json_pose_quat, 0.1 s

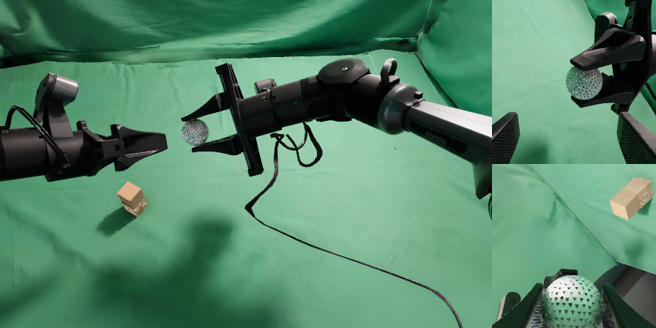R 369 84 194, 4 93 -36, -68 -24 -69, 39. L 337 155 212, 45 -79 -42, -47 -61 64, 73. Camera 25 33 594, 58 -4 -82, -7 -100 0
{"right": {"position": [0.369, 0.084, 0.194], "rotation": [0.531, -0.763, 0.315, 0.190], "gripper": 0.039}, "left": {"position": [0.337, 0.155, 0.212], "rotation": [0.429, 0.835, -0.113, 0.325], "gripper": 0.073}}

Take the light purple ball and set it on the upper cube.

{"right": {"position": [0.367, 0.092, 0.197], "rotation": [0.544, -0.744, 0.328, 0.207], "gripper": 0.035}, "left": {"position": [0.339, 0.149, 0.217], "rotation": [0.445, 0.826, -0.123, 0.324]}}
